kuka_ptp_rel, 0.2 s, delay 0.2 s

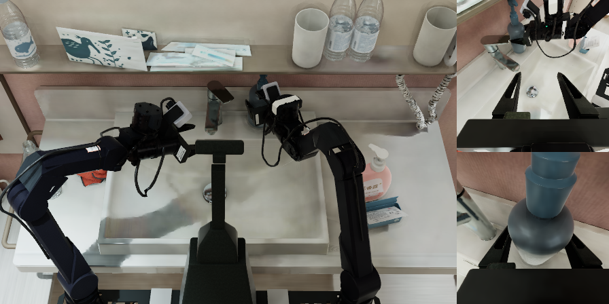R joints 26 114 -65 -47 -6 -6, 520 -111 155, 89 35 -29, 37 -93 0, 72. L joints -50 79 -63 2 1 13, 295 54 288, 51 -71 -47, -81 -58 0, 59. Camera -498 -22 1404, 56 0 -83, 0 -100 0

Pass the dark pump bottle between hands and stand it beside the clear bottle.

R: PTP_REL {A1 1.37, A2 -5.90, A3 12.08, A4 -6.08, A5 -0.06, A6 -0.20}
R: GRIP(31.3)
L: GRIP(58.4)
